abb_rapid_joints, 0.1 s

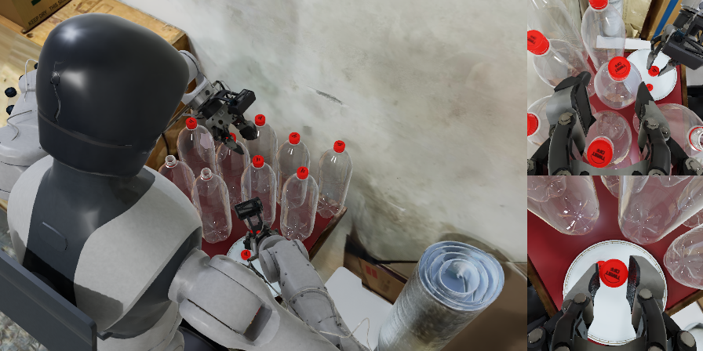R joints -68 -29 32 -121 -49 0 30, 311 -87 146, 39 61 -69, 84 -54 0, 29. L joints 19 -47 -24 -97 16 -42 -41, 419 11 356, 1 -81 -59, -100 -2 0, 43. Camera -210 -459 1356, 47 31 -82, 55 -83 0
T_ROB_R: MoveAbsJ [-68.0,-28.9,32.1,-121.3,-48.6,0.3,29.5], vmax, fine, tool0;
T_ROB_R: g_MoveTo 28.9;
T_ROB_L: MoveAbsJ [19.3,-46.8,-23.8,-96.6,16.3,-41.7,-40.5], vmax, fine, tool0;
T_ROB_L: g_MoveTo 42.9;

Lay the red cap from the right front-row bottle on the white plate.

T_ROB_R: MoveAbsJ [-68.0,-32.3,30.9,-114.0,-50.6,-1.8,26.3], vmax, fine, tool0;
T_ROB_R: g_MoveTo 0.0;
T_ROB_L: MoveAbsJ [19.4,-46.9,-23.7,-96.3,16.3,-41.6,-40.6], vmax, fine, tool0;
T_ROB_L: g_MoveTo 43.4;
